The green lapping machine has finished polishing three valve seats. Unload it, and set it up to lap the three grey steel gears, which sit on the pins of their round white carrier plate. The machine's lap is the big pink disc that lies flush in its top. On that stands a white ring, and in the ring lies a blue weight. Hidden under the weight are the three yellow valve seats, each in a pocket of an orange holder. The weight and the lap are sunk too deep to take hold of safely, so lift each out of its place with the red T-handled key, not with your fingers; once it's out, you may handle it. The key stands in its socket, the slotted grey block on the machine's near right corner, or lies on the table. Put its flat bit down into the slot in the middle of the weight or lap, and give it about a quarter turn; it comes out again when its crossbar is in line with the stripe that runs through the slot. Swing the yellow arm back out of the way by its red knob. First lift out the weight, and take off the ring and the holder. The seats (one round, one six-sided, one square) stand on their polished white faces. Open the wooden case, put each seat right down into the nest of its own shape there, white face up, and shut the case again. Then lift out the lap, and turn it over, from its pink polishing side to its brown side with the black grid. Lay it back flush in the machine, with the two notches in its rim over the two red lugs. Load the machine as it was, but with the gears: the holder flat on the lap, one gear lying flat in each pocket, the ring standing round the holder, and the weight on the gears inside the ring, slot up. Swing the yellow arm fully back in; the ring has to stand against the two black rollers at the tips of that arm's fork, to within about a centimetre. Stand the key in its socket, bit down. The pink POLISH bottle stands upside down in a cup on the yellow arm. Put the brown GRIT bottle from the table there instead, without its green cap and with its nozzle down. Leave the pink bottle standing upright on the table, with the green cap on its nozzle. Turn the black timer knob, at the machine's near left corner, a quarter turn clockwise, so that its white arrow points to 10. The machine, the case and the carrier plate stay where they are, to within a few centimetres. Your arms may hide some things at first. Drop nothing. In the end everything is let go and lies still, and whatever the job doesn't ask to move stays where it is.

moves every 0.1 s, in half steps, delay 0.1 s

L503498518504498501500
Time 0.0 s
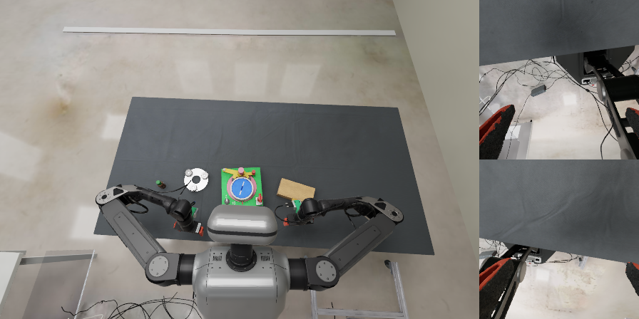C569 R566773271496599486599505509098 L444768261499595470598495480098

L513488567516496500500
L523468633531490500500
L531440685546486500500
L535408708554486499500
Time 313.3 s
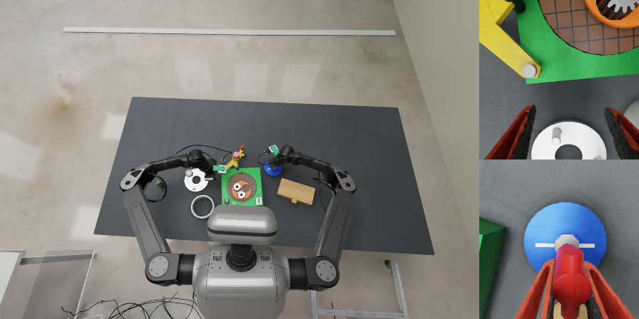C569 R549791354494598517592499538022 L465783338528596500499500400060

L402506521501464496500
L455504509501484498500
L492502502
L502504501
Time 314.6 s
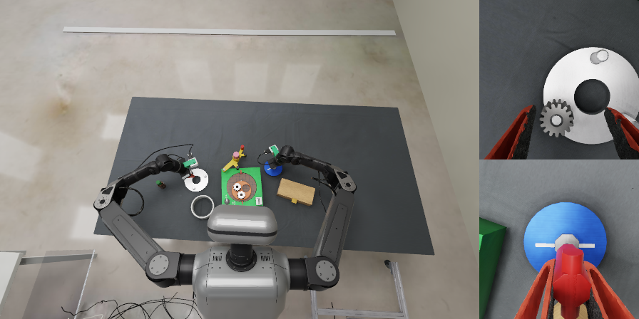C569 R549791354494598517592499538022 L430792344531594514543500410060

L503496503
L507498504
L505498503
L505498503
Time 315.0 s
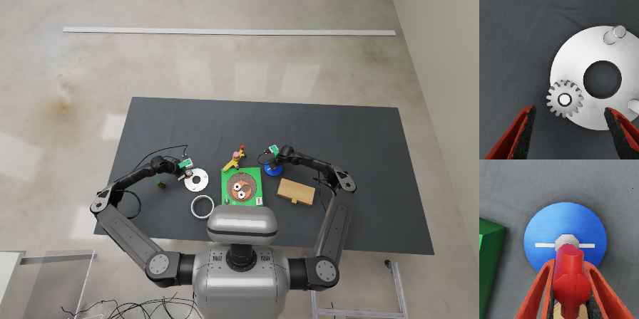C569 R549791354494598517592499538022 L427793344530594515546500411060

L503498503
hold
hold
hold
hold
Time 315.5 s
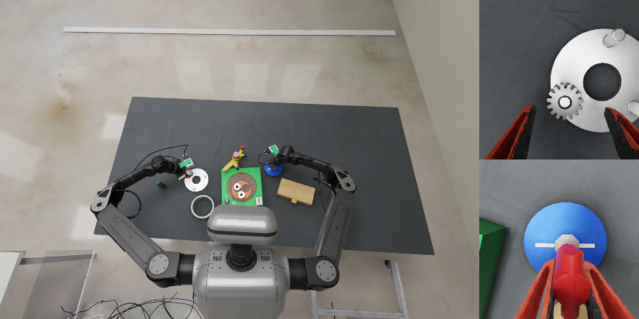C569 R549791354494598517592499538022 L427793345530594515545500411060

L500512500
L501524502
L500524500
L499530498
L501530502
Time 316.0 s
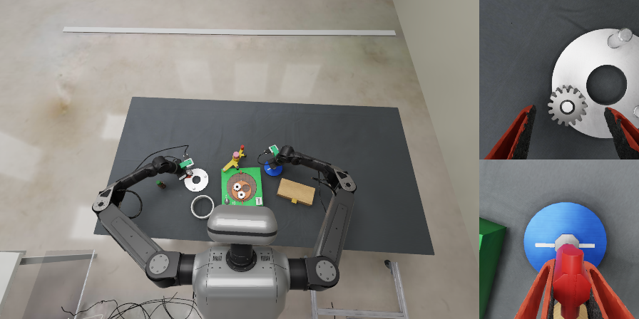C569 R549791354494598517592499538022 L427796346530594516545501411060

L501524502
L502524499
L500528500
L499526496
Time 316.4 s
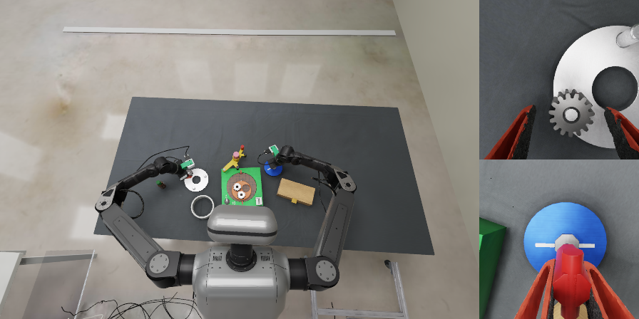C569 R549791354494598517592499538022 L428800346530594516546501411060

L499518496
L498508499498502501460
L498506499498502501460
L497504497498500501460
